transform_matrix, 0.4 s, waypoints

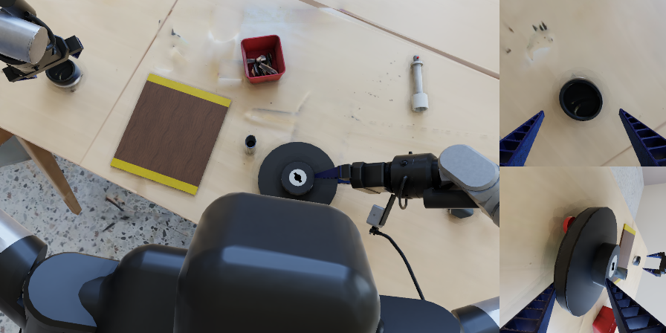R 291 -148 47, -10 78 -62, -8 62 78, 66. L 465 510 77, 27 20 -94, 60 -80 0, 102. Camera 92 -1 983, 21 3 -98, 14 -99 0
right matrix: -0.992 -0.078 -0.099 0.291 -0.126 0.619 0.775 -0.148 0.001 0.782 -0.624 0.047; gripper: 0.066
left matrix: 0.756 0.596 0.270 0.465 0.561 -0.803 0.200 0.510 0.336 0.000 -0.942 0.077; gripper: 0.102

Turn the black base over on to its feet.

right matrix: -0.993 -0.081 -0.086 0.292 -0.119 0.641 0.759 -0.169 -0.006 0.763 -0.646 0.042; gripper: 0.064
left matrix: 0.756 0.596 0.269 0.465 0.562 -0.803 0.200 0.510 0.335 0.000 -0.942 0.077
